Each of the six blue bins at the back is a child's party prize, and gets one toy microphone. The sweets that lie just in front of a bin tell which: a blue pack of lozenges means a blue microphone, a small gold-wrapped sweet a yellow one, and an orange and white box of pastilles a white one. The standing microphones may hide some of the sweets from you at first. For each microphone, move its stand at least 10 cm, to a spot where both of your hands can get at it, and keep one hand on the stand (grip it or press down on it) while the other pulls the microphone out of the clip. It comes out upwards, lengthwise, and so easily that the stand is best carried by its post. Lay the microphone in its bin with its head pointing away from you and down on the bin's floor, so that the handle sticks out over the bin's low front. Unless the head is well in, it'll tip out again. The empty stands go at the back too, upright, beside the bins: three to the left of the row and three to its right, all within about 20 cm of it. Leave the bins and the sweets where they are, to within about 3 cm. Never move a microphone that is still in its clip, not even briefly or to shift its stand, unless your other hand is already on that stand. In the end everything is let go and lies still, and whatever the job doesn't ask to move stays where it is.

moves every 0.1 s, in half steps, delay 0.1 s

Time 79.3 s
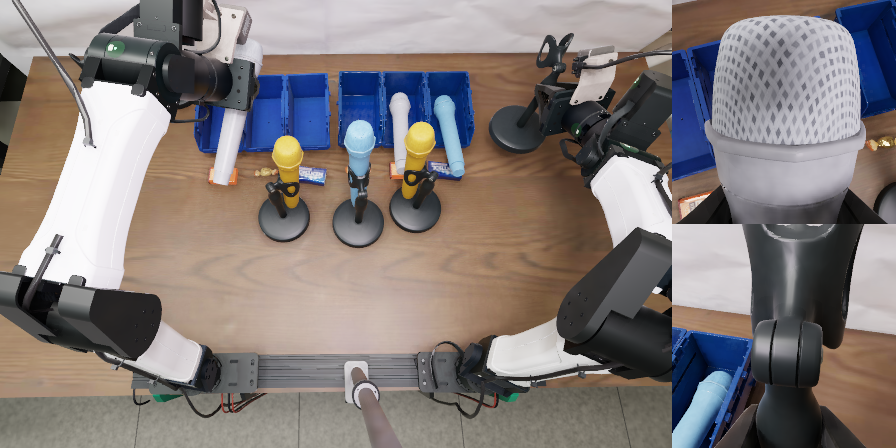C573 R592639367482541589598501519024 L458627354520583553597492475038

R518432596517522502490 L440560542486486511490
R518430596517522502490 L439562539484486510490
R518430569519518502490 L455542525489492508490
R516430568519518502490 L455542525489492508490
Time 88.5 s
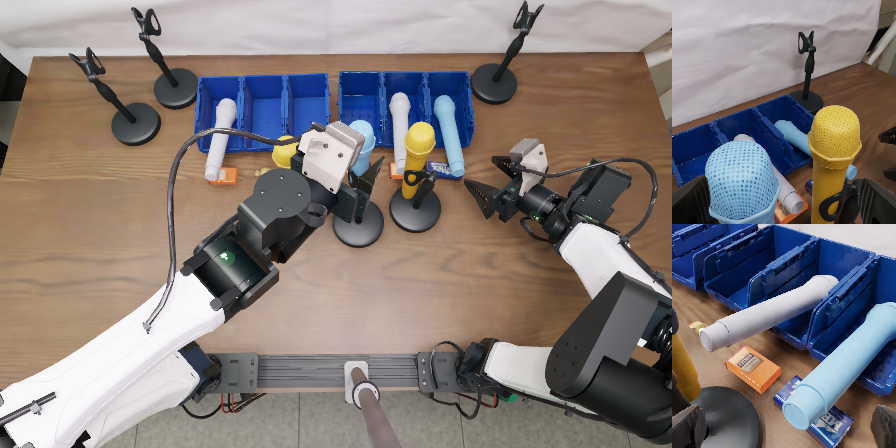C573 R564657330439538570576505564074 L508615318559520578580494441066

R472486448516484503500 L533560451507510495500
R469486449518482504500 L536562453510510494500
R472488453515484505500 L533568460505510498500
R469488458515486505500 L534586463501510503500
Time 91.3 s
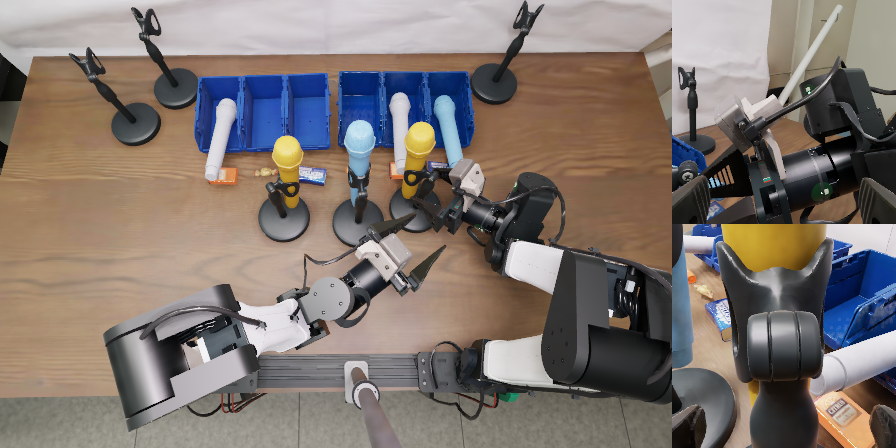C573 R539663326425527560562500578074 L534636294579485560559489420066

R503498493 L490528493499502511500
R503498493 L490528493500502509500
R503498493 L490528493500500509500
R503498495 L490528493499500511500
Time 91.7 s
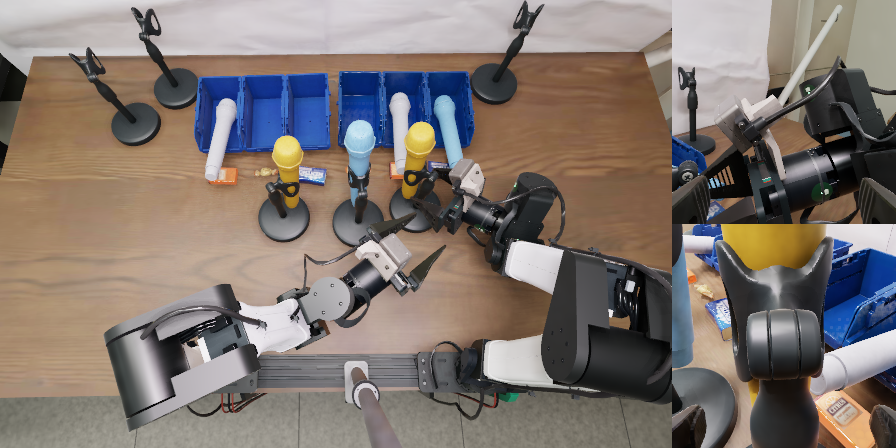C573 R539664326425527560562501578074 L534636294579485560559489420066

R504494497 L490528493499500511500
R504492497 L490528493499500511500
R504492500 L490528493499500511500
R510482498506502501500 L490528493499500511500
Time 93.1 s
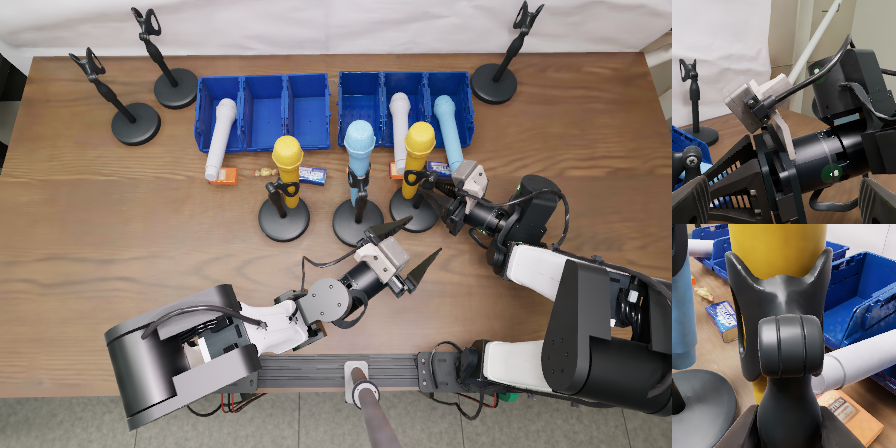C573 R540662324425528561563501577024 L533639294579488560559491420066

R499434457 L495506497
R507422454513498500490 L495504497
R516414452519502498490 L494504495503500499500
R515418456521500497490 L494502495
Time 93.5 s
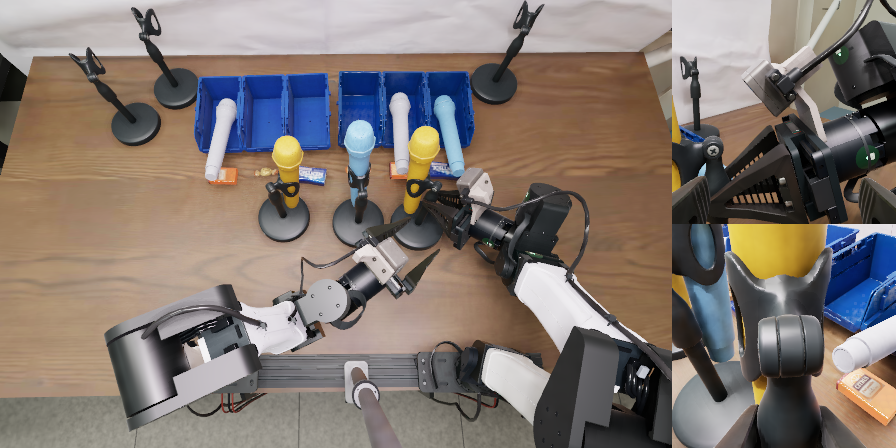C573 R540658316427533560566510574024 L532640293579488560559491420066

R518430449526502497490 L494506495
R523444438524504496490 L494510495502502501500
R516452450523500498490 L495508496
R512460452527498500490 L497510496
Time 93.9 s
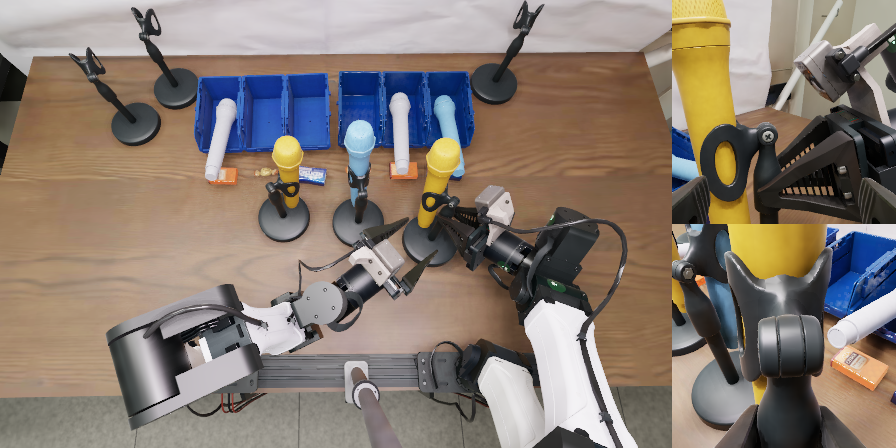C573 R545653307434534567573509568024 L531639293579486560559491420066

R516470448526502502490 L496512498
R514492444523504502490 L500508500503502499500
R507498454527502500490 L505510504
R500488473527494500490 L505512503
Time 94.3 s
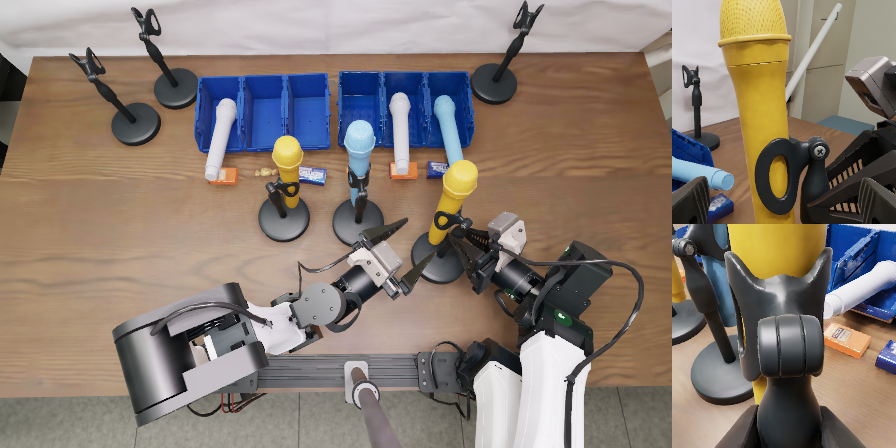C573 R551656298442533575580508559024 L531640293579485560559492420066

R492492485524488501490 L513504504
R488492497524486501490 L518498509502504496500
R487500498521486502490 L521496512502504496500
R488490497518488504490 L517490511503504495500
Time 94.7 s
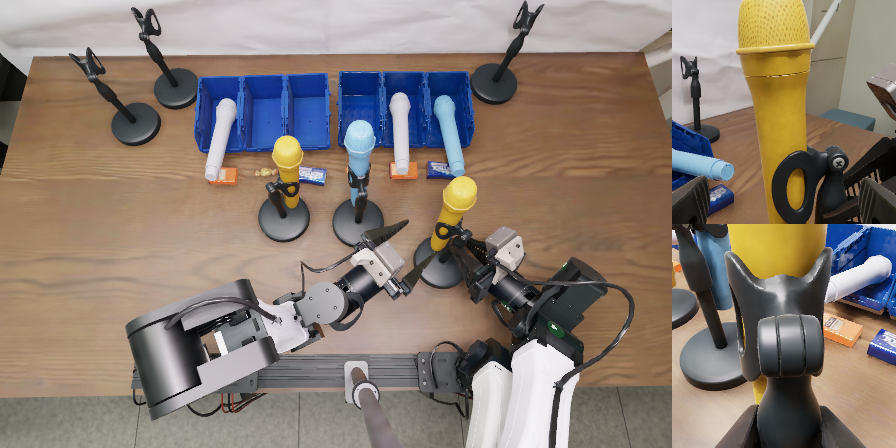C573 R551661296443532576581504559024 L533643293579487559559492420066

R487484498516488503490 L518486513503502495500
R487486498516488503490 L520486519503502495500
R489490499513488504490 L522488519503502495500
R490494497510490503490 L522490519
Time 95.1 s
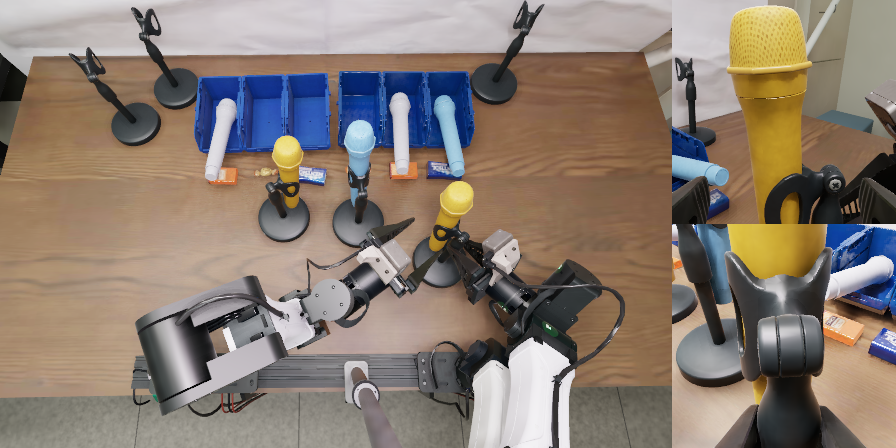C573 R551662296442530576580502560024 L535642294579486559559492419066

R490500497508492502490 L520492519
R491504496508492502490 L520492519
R491508496505494503490 L520494519
R491506496504494502490 L515494514
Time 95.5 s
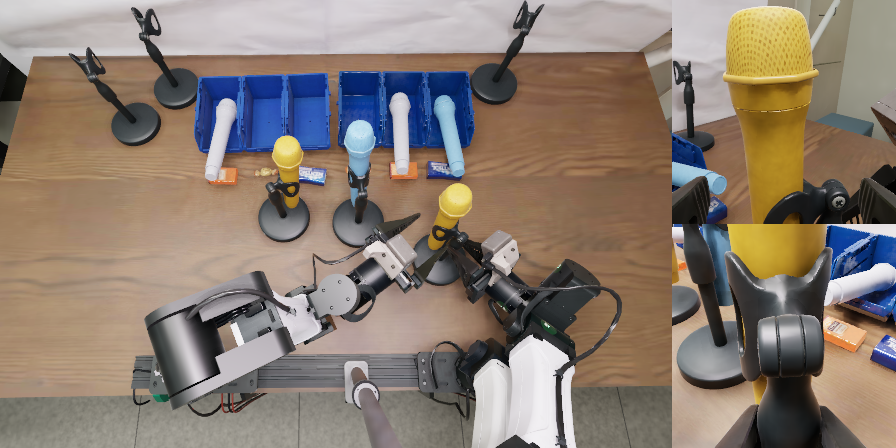C573 R550662297441527576579500562024 L537642296579485559558492419066

R492506494 L510492512
R494506495 L508492511
R494506495 L506492510
R494506495 L506492510
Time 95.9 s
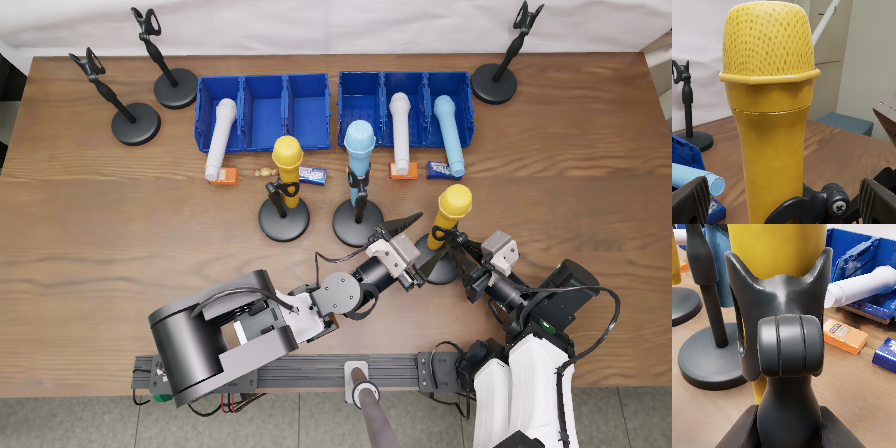C573 R550662297440527575578500562024 L538642296580485559558492419066

R494506495 L506494510
R494506495 L506494510
R495506496 L506494510
R494506495 L506492510
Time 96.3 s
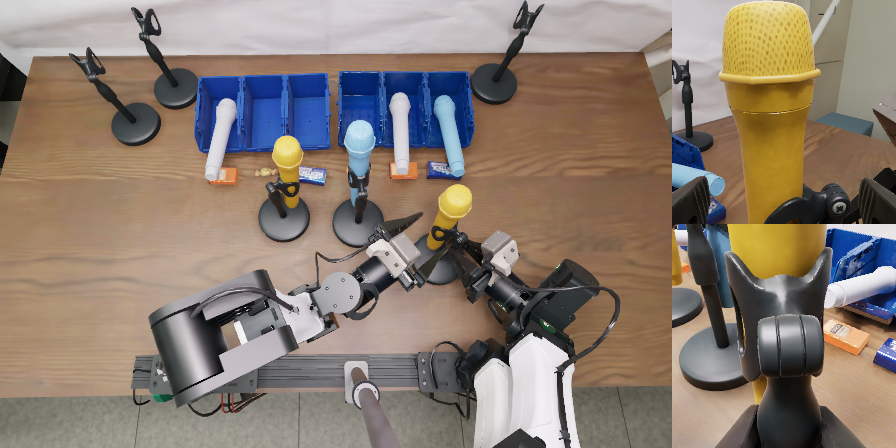C573 R550662297440526575578500562024 L538642296580485559558492419066

R494506495 L506492510
R495506496 L505494507
R495506496 L504496506
R494506495 L504496506
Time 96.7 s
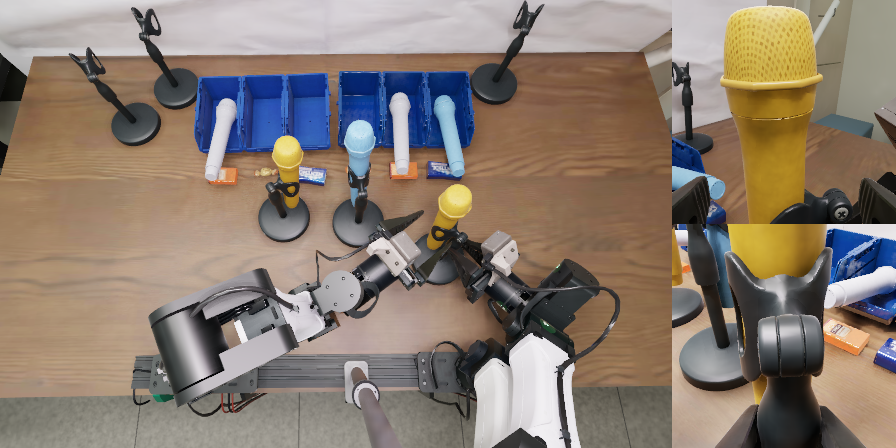C573 R550662297440526575578500563024 L538642297580485559558492419066

R495506496 L503498504
R495506496 L503498504
R495506496 L503498504
R495506496 L503496504
R495506496 L503496504
R495506496 L503496504
R495506496 L503496504
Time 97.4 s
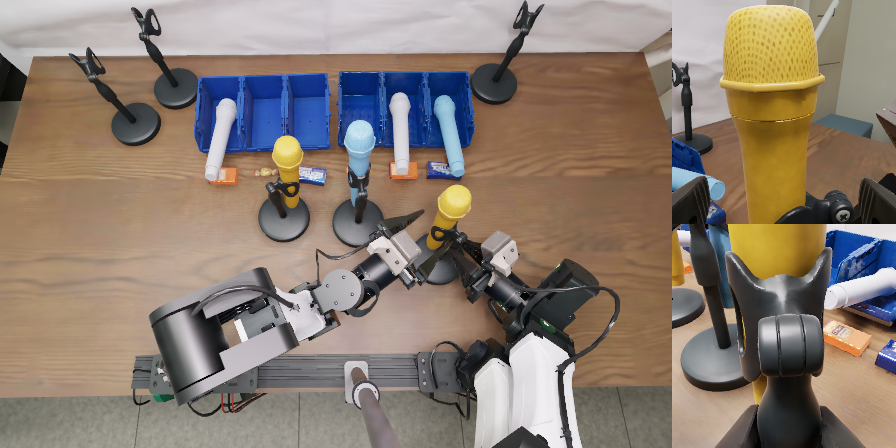C573 R550662297439526575578500563024 L538642297580485558558492419066

R497506496 L503496504
R497506496
R497506496
R497506496
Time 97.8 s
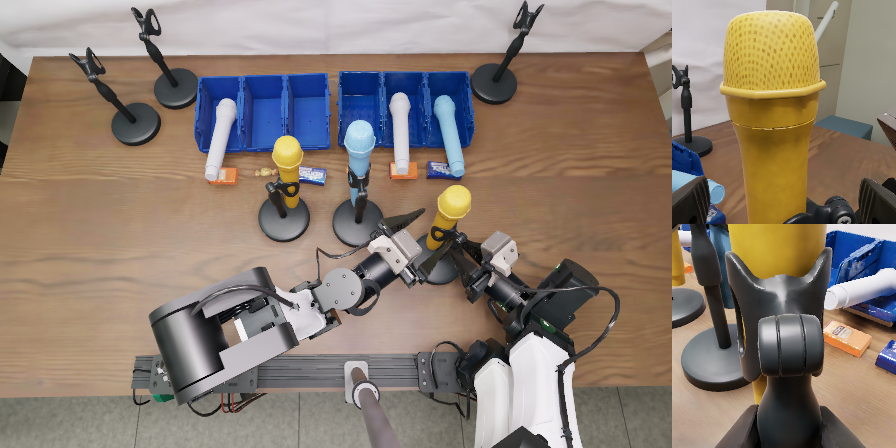C573 R550662297439526575577500563024 L539641298580484558558492419066

R497506496
R498502499 L515502514
R500500500 L531504528498498499500
L537504534
L534502530
L527498522
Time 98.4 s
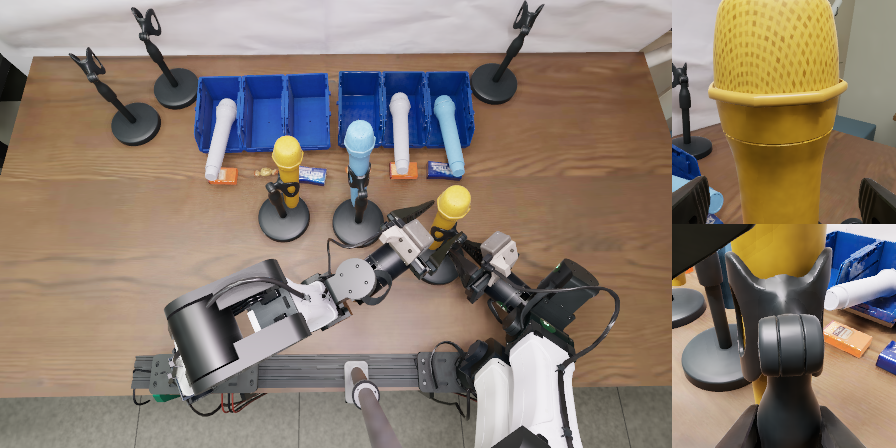C573 R550662297439526575577500564024 L544642302579485559559492419066

L523496518499502497500
L514498509499502497460
L505500504499500497460
L502500501498500499460
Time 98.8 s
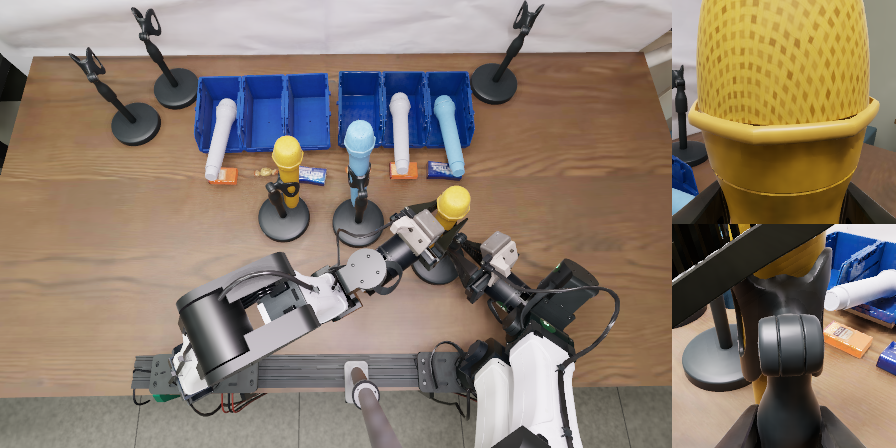C573 R550662297439526575577499564024 L547642305579484559558491419035

L501500498498500499467
L500500500498500499467
L500500500498500499467
L495470497503500490490
L490440497509500482490
L485412495513500473490
L485408495513500473490
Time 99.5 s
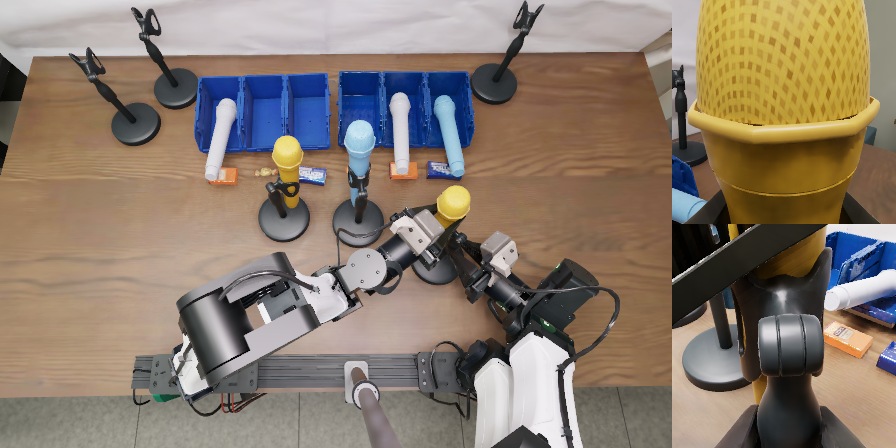C573 R550662297439526575577499564024 L547642305579484559558491419034

L482384496513500473490
L481368498511500477490
L482368496510500478490
L481358498511500483490
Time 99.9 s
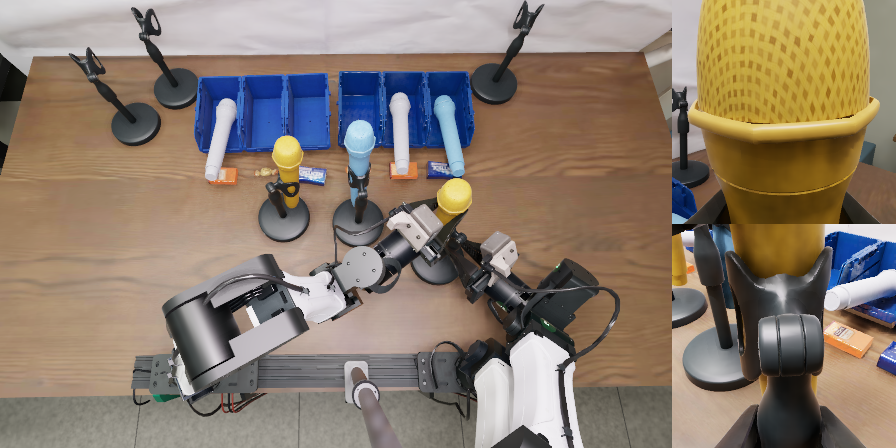C573 R550662297438526574577499564024 L546633306578478559558490419034

L485360499506500487490
L484366497506500487490
L482360496506500487490
L483364498503502493490
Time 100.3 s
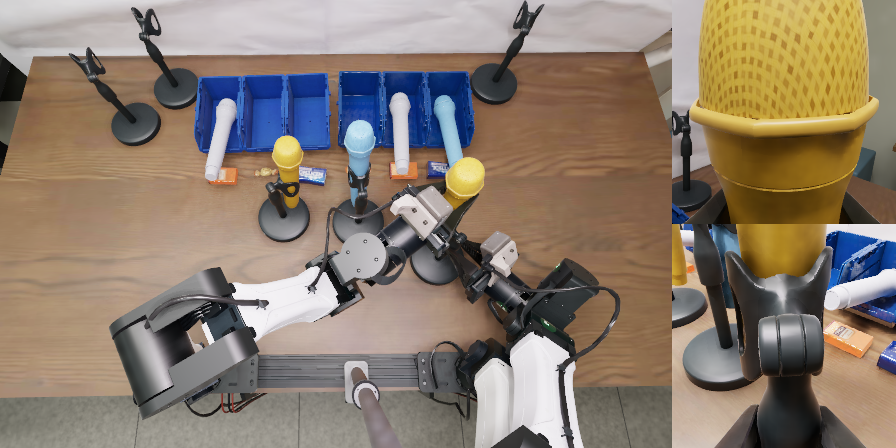C573 R550662296438526574577500564024 L546620307578479559558491419034

L481374498504502491490
L480368495505502489490
L485380495503502495490
L485396495503502493490
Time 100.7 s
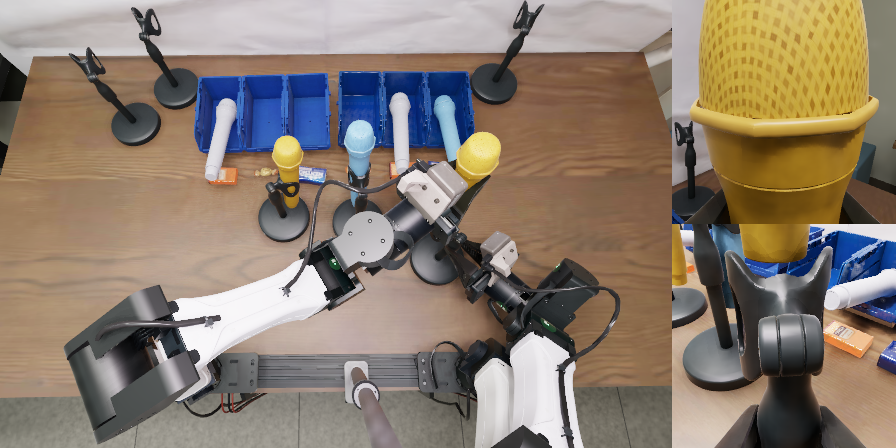C573 R550662296438526574577500564024 L545609308579485559559491420034

L488406505505500489490
L493426514504498491490
L495442520503496495490
L498452519503496495490
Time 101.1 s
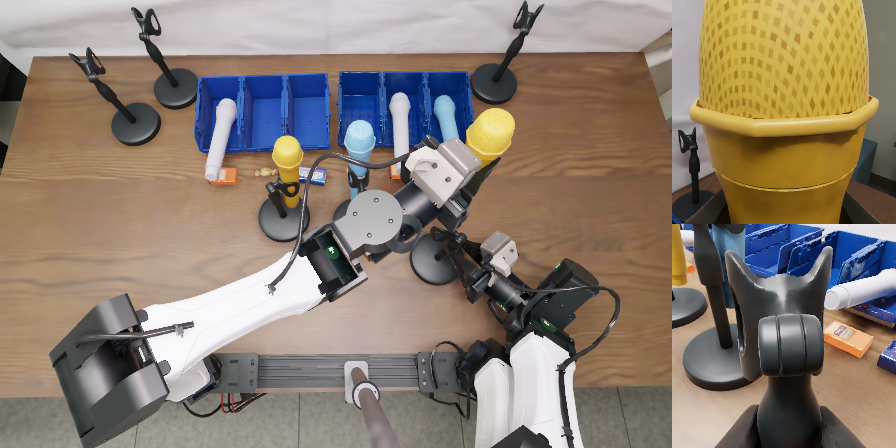C573 R550662296438526574577500564024 L546600312579487560560491420034

L499462515
L502472514502498496490
L504478515500498500490
L505478513
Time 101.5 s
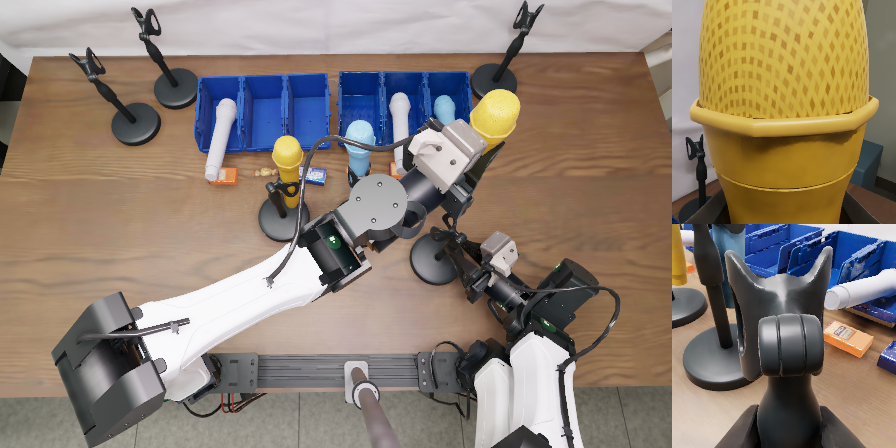C573 R550662296438526574577500564024 L546598314578488561561491421034

L503472512502498496490
L501474507
L500476504
L497478501
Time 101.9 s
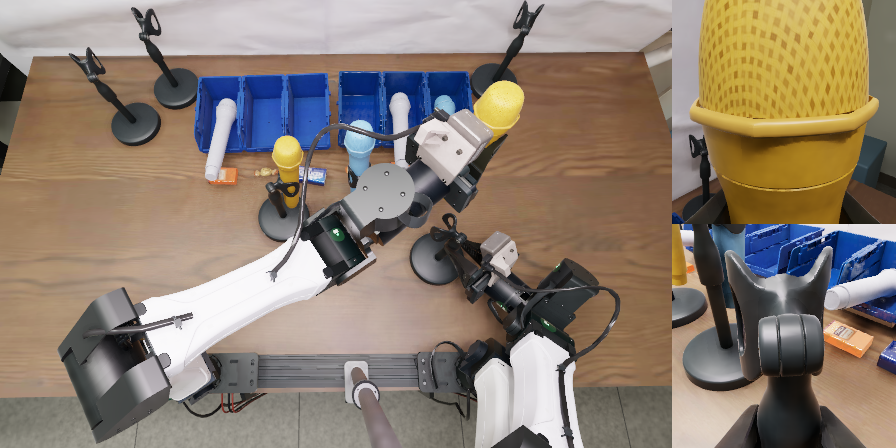C573 R550662296438526574577500564024 L547598316578489562562492422034

L498478499
L498478499
L498478499
L498478499
L496478498
L496478498
L496480498
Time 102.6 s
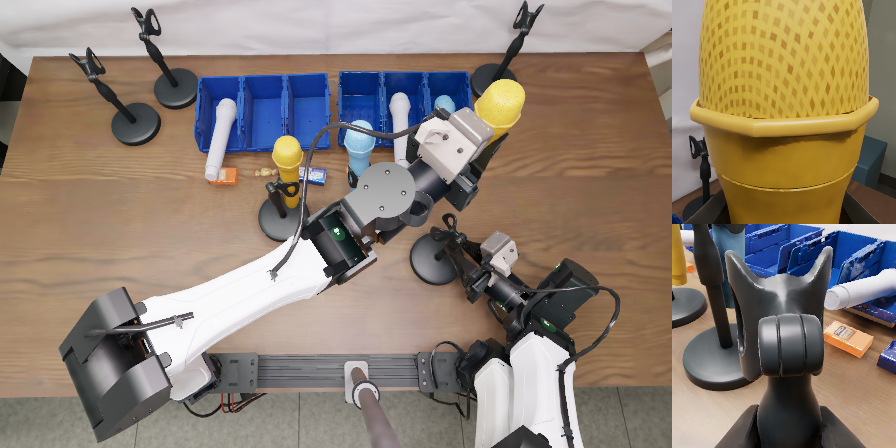C573 R550662297438526574577500564024 L547598317578489562562492422034

L496482498
L496482498
L496484498
L496484498
L496484498
L496484498
L496484498
L496484498
L496486498
L496488498
L496490498
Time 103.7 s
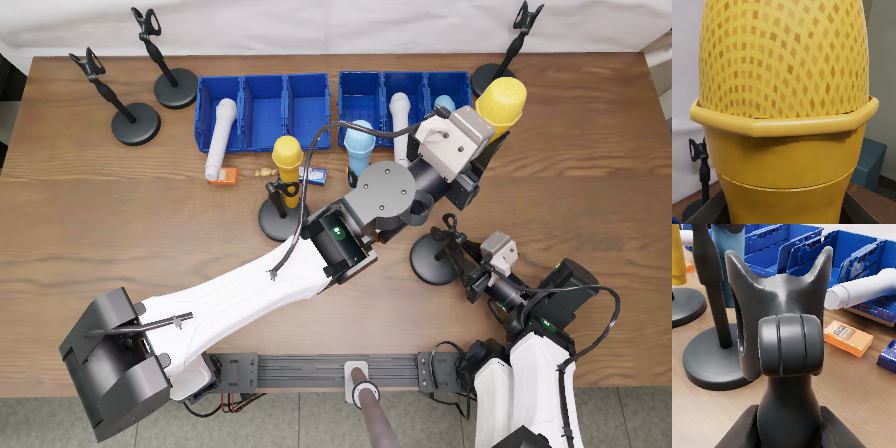C573 R550662297439526574577500564024 L547597317578488562561491422034

L496490498
L496490498
L498490499
L498492499
L498494499
L498496499
L498496499
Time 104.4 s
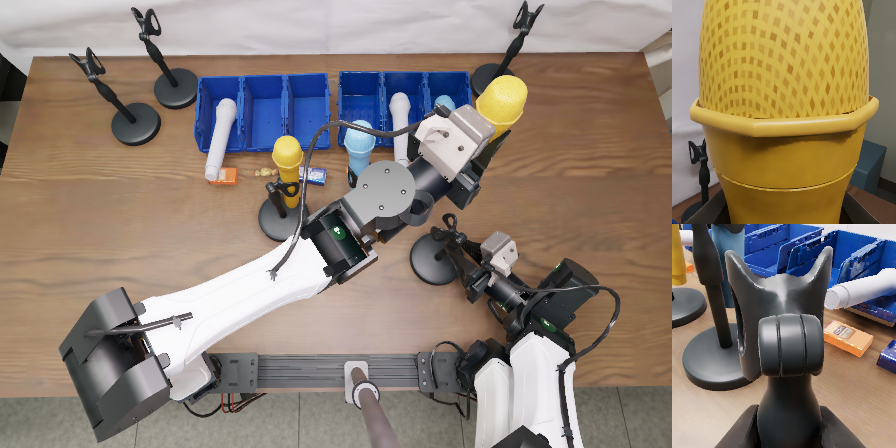C573 R550662297439526575577500564024 L547596317577488562561491422034

L498496499
L498496499
L498496499
hold
hold
L498496499
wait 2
R500470500 L491500518498496504490
R500440500 L484504537494492508490
R501438503 L484506537494492508490
R511422519512500499490 L478514549491490509490
R520406528515502501490 L477524562488488512490
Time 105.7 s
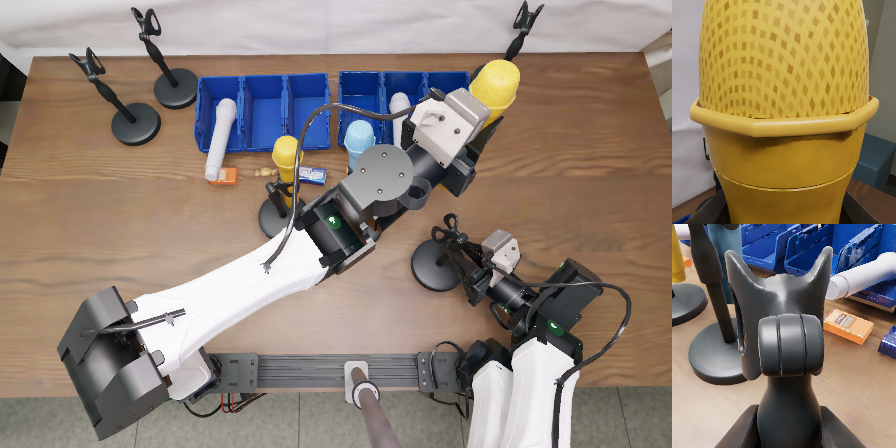C573 R550660296442532574579503561024 L544595321575491565565491424034

R516410526515500505490 L478526558488488512490
R522416528514504507490 L480532564485488513490
R528420534512506508490 L482548569481488515490
R533420536512508508490 L481556575481488517490
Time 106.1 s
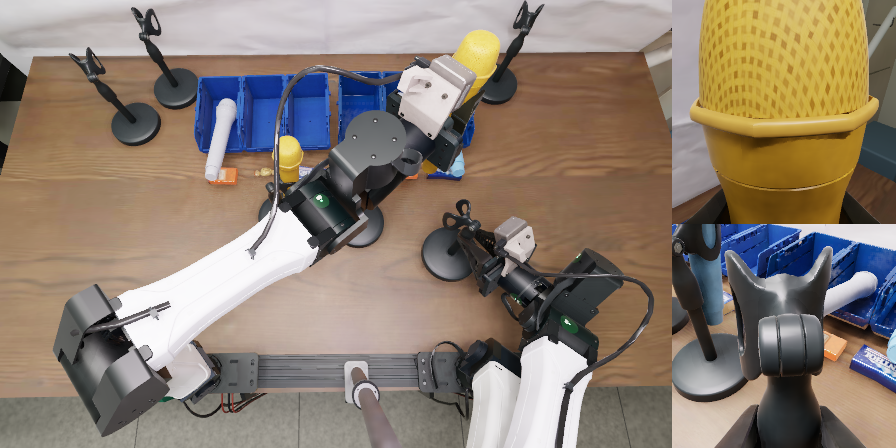C573 R554652300446532578582500557024 L538594332570500572571491431034

R539420543513510506490 L478564578478488518490
R544424546512512508490 L476566577478488518490
R546426547510514507490 L474564576479488516490
R550430549509514509490 L470566575477488515490
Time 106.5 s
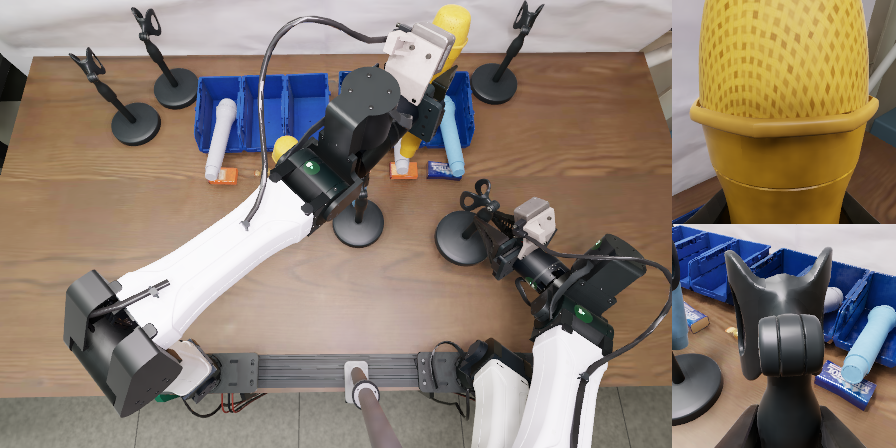C573 R560646306451531582586499551024 L532599343563511577578490438034

R552434552508516506490 L469570572474488516490
R555432556510516507490 L468572571474488516490
R556434558511518505490 L463574567474488516490
R557438561508518506490 L458576564472490516490
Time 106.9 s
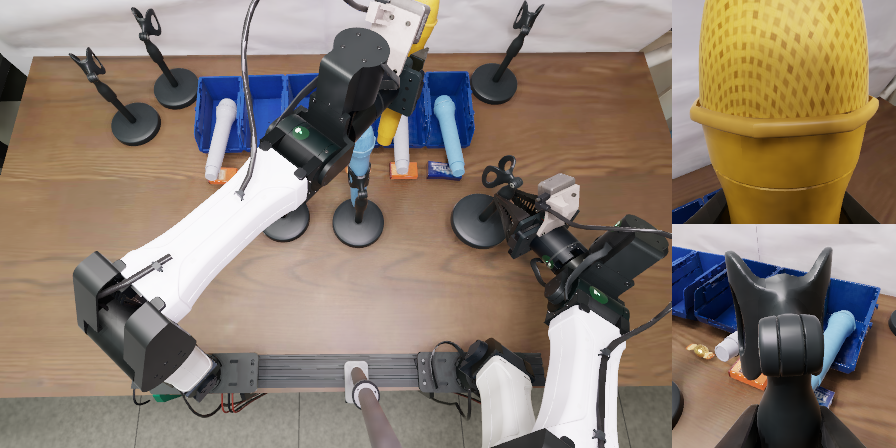C573 R570642315461531587591500541024 L523605355553526581585490448034

R556440563508520506490 L455580560471488515490
R536446544509512504490 L475564541480494510490
R534444550510512503490 L474568536478494509490
R538444559512512503490 L464576533472494511490
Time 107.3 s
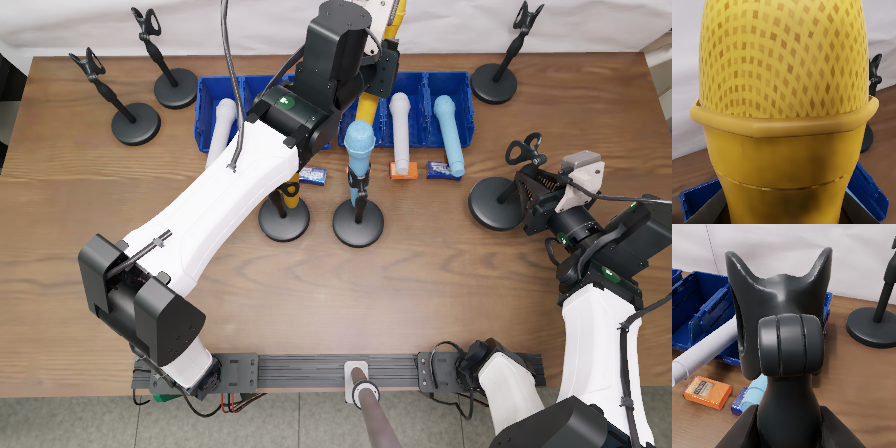C573 R577640322470532590595501531024 L516610362546536581588490454034

R549438573513516502490 L451584541469490514490
R552440576511520501490 L442590541467488513490
R551442578511520501490 L442592536467488513490
R553442579513522500490 L445590531468490511490
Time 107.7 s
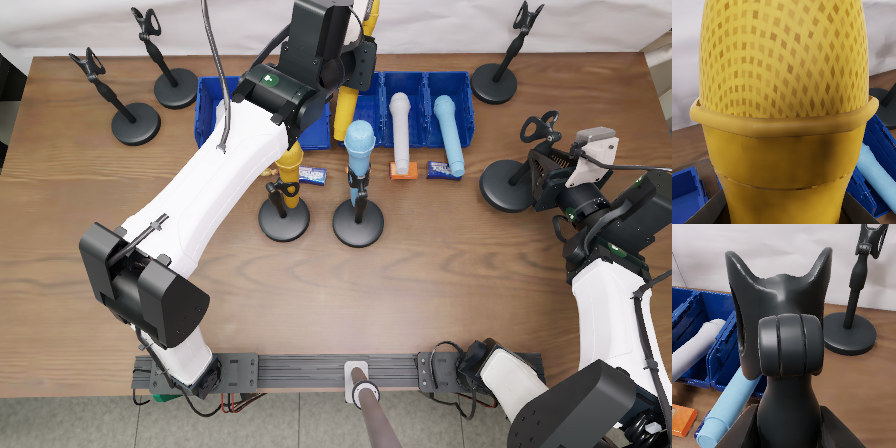C573 R584638332479533592598502522024 L506617367537550578592490462034

R555444580513524500490 L444590528468490511490
R555444580513524500490 L443592526466488510490
R554444582513524500490 L442592523466488510490
R555444583515524501490 L441594520465488508490
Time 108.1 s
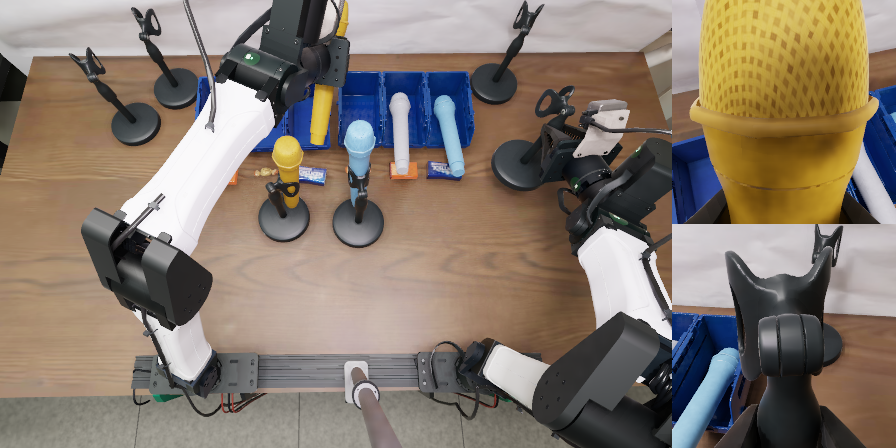C573 R592638344491534594600501510024 L494626371528564572595491472034

R555444583516526499490 L438596517465488508490
R554444582516526499490 L440596513465490508490
R552448581516526499490 L440598509463490507490
R554446582517526497490 L441598507464488505490
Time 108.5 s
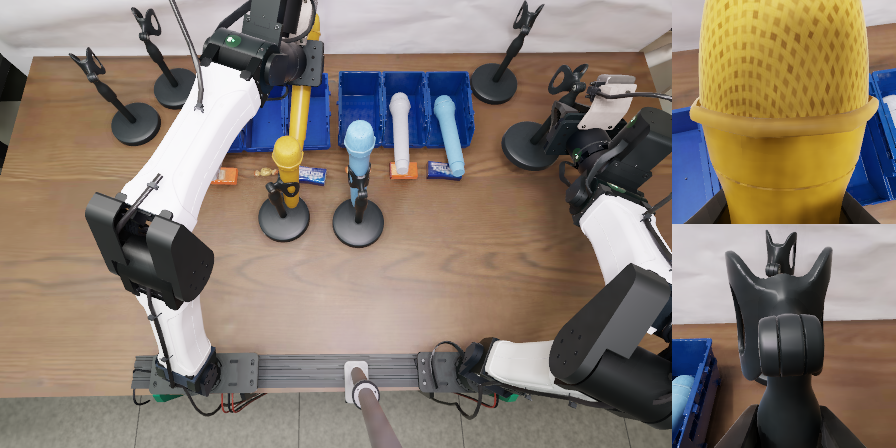C573 R600639355503535594600501497024 L482635373519575563598491481034

R553446579517526497490 L444598506464488505490
R551450578519526498490 L444600502462488504490
R551452578519526498490 L445604498462488504490
R547454572519524498490 L448600497463488502490
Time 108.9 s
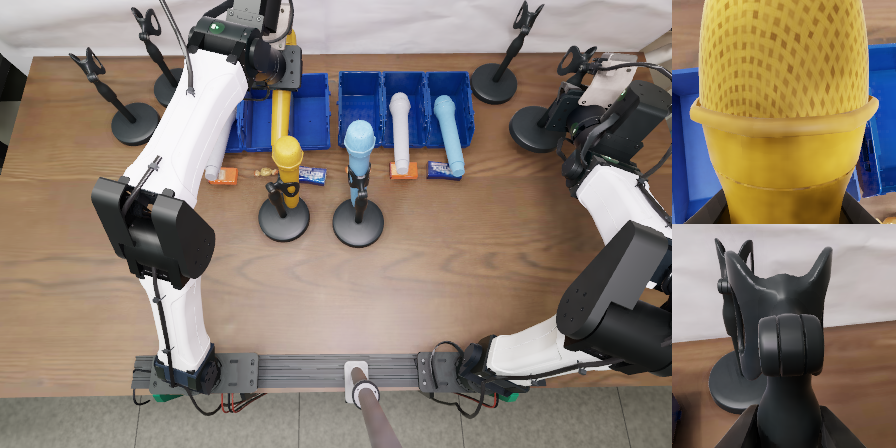C573 R607642368516536592599499483024 L470646373511586550599492491034

R546458569519522498490 L450604493462488504490
R543462568521522499490 L451606492462490504490
R536460562522518500490 L459600489465492503490
R532474558521516502490 L463606489465492503490
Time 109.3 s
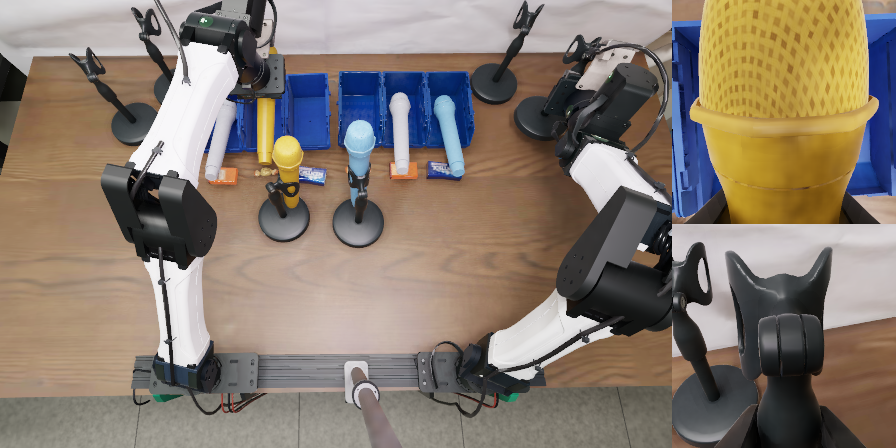C573 R612646376525537590596498474024 L462655373506592538600494498034

R528484556521514502490 L465612485465494503490
R524478547521512502490 L475600488470496503490
R517492533520508501490 L486602484470498501490
R513494524521504499490 L495596487473500500490
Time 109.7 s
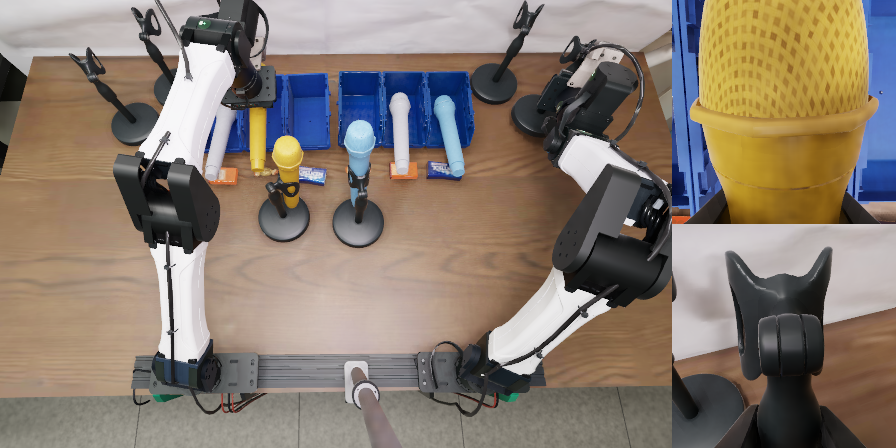C573 R615654381531536588595499467024 L456665372503596527600496503034

R511496519521502499490 L501592485474500498490
R505500512515502501490 L503584486477502498490
R504508506510502503490 L502580483477500498490
R505510504508502502490 L502572483479498497490
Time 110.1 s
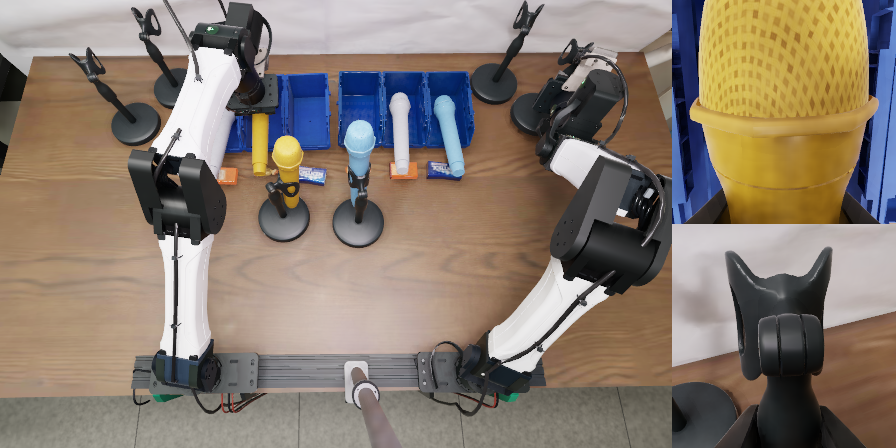C573 R616658383533532589594499466024 L456673372503598520600496504034

R505506504511502501490 L500570482479498497490
R502500505512500499490 L500568482479498497490
R502496505512500499490 L500566482479498497490
R502496505509500500490 L500564482482498496490
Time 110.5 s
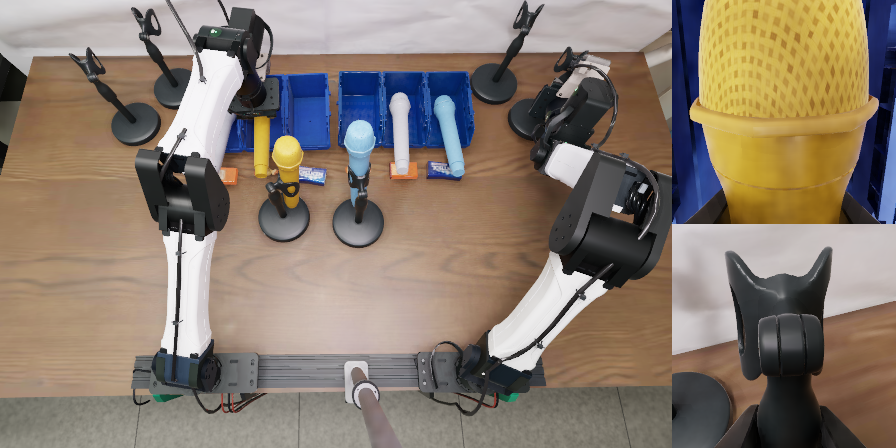C573 R617662383534532589594499465024 L457676372504598517600496504034

R503502504509500500490 L500562482482498496490
R503506504506500501490 L498564477479498497490
R502508501 L500564478479498497490
R502506501 L499560479481498498490
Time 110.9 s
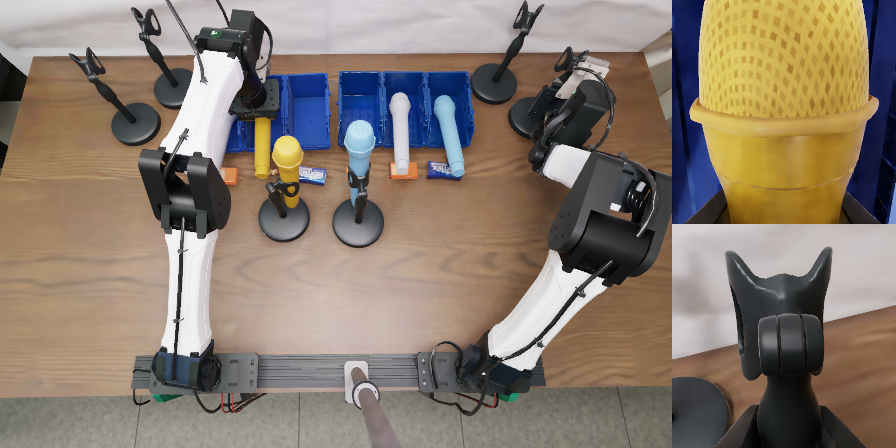C573 R617662383534530589594499465024 L457678373505599516600494505034

R502506501 L501552480483498498490
R500508500 L500546482485498499490
R500508500 L500548482485500499490
R502506501 L501550480485500499490
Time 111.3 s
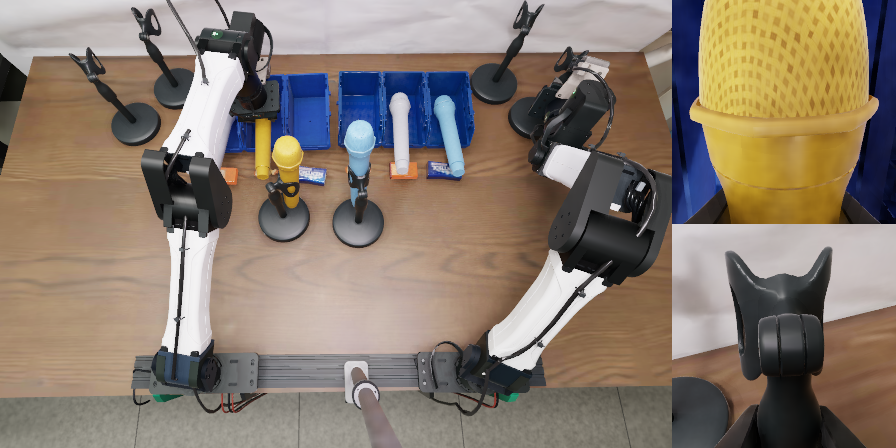C573 R617662383534530589594499465024 L457679373505599515600494505034

R500506500 L499552479485500499490
R500506500 L500552478485500499490
R500506500 L499552475482500500490
R500506500 L499552475482500500490
R500506500 L499552475483500498490
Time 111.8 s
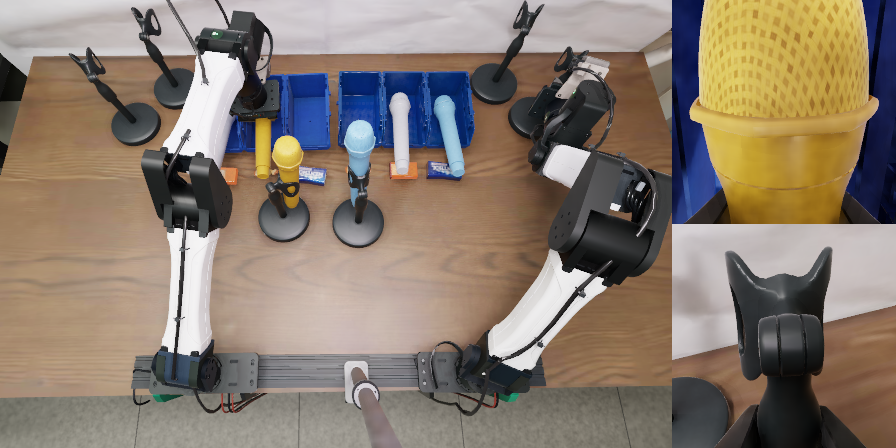C573 R617662384534529589593499465024 L457679373505599515600494505034

R500506500 L500550478485500499490
R501506498 L499552475482500500490
R500506500 L497552474482500500490
R500500500500500500490 L500500500500500500490
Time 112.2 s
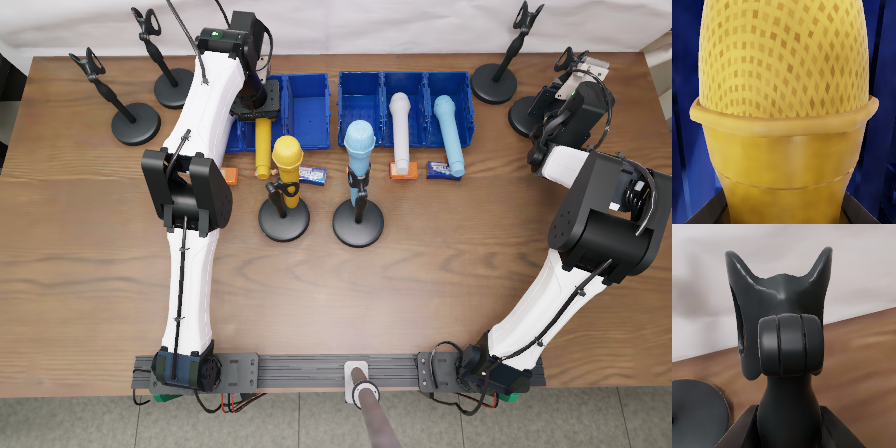C573 R617662384534528590593499464024 L457679373505599515600494505034

hold
hold
L500506496
L498506495
L499506493
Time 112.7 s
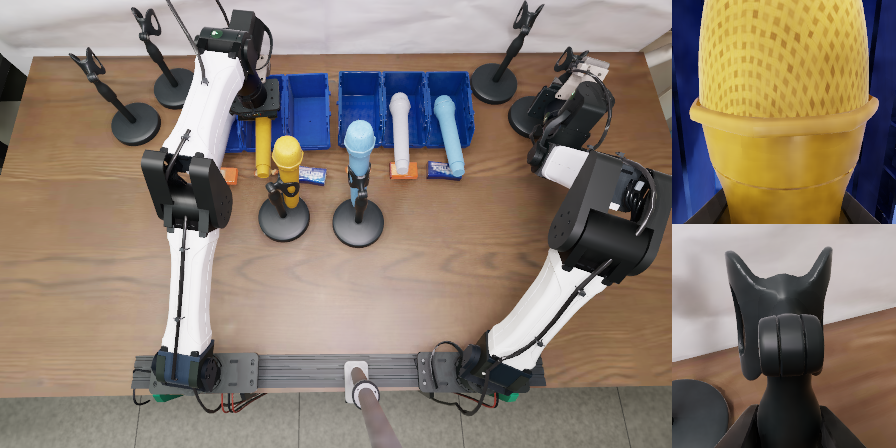C573 R617662384534528590593499464024 L457679374505599516600494505034

L499506493
L498508490
L499506493
L498502495
L500500496498500499490
L499510497
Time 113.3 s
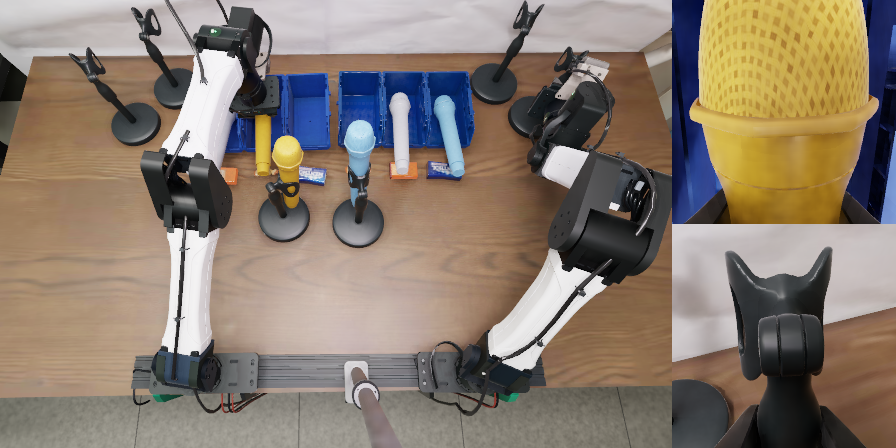C573 R617662384534528590593499464024 L457676375506598519600493505034

L497524488493500501490
L497524483490500502490
L498522481490500502490
L497520483490500502490
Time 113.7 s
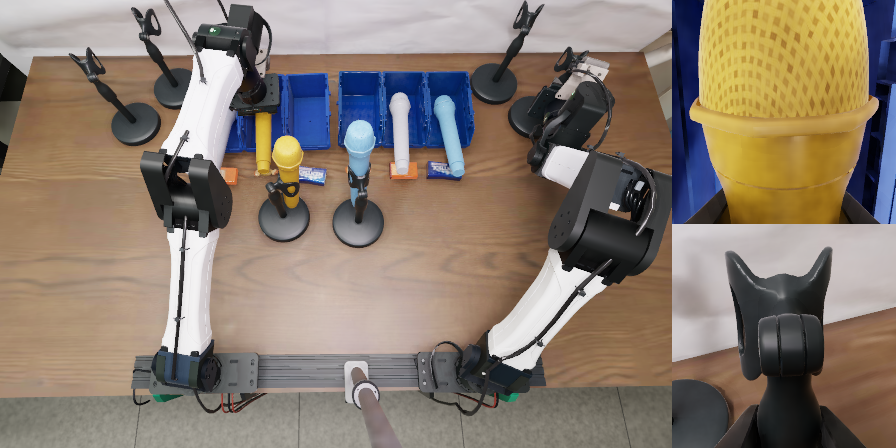C573 R617662384534528590593499464024 L457676375506598520600493505034

L497520483491500500490
L497518483491500500490
L497520483490500502490
L497518483490500502490
L497518483491500500490
L498518486493500501490
L497518483491500500490
L497518483491500500490
L496516485493500501490
L497516483493500501490
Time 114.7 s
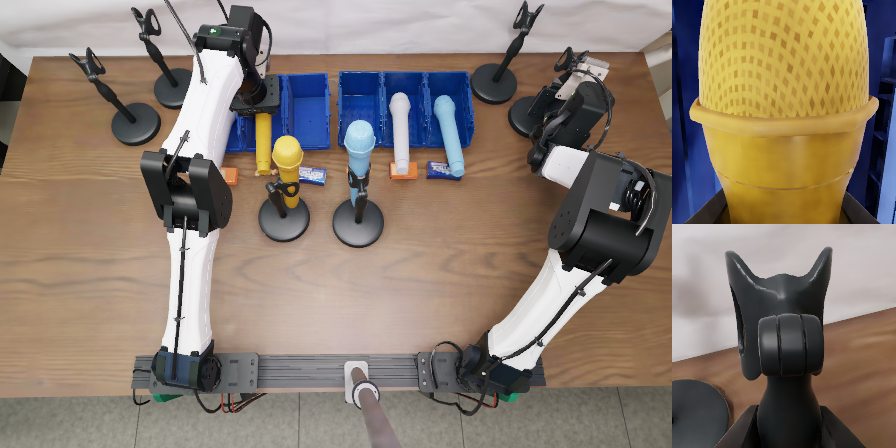C573 R617662384534528590593499464024 L457677375506598519600493505034

L497516483491500500490
L497508483493500501490
L498504486495500502490
L498504486493500501490
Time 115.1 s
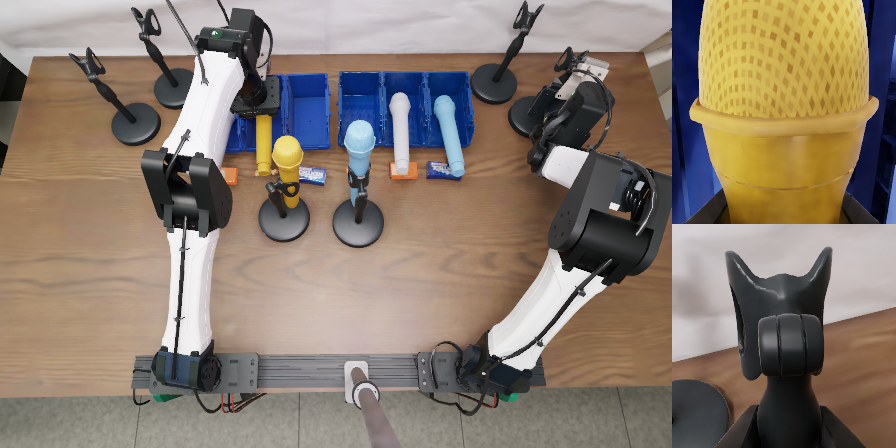C573 R617662384534528590593499464024 L457678375506598519600493505034

L498504486493500501490
L498502490
L498508490
L498512490
L499514488493500501490
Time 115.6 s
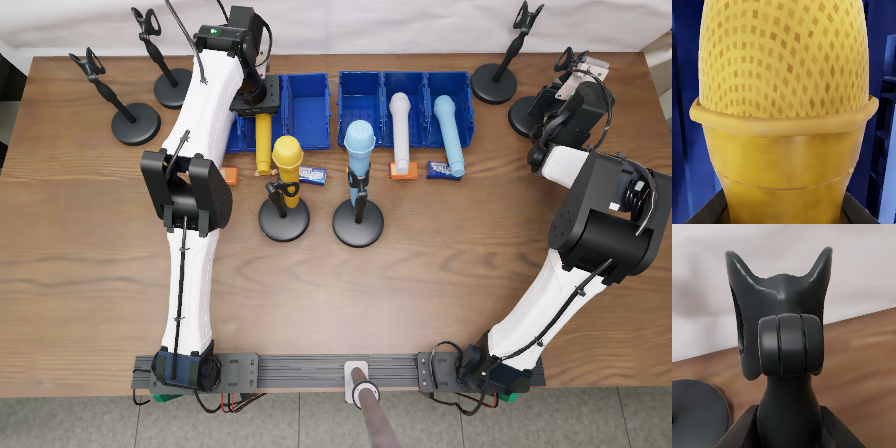C573 R617662384534528590593499464024 L457677375506598519600493505034

L497514488493500501490
L498512490
L499514488493500501490
L499514488
L499516488493500501490
L497516488493500501490
L497516488493500501490
L498518486493500501490
L498518486493500501490
L497518483491500500490
